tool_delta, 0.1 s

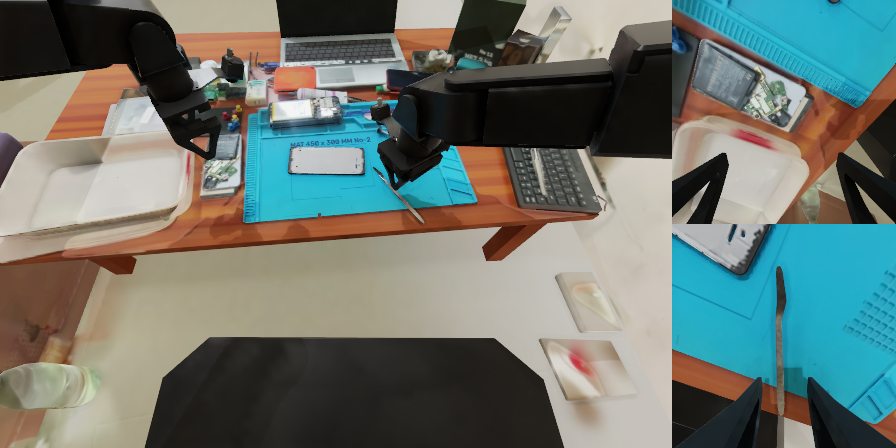R 124 439 345, -1 100 0, 84 1 53, 35. L -229 359 373, -1 100 1, 56 1 -83, 85. Base. Camera 484, 0 87 50, 100 0 0

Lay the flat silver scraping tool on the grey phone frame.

R499496502500500499501 L499500500500500500502 B500500500
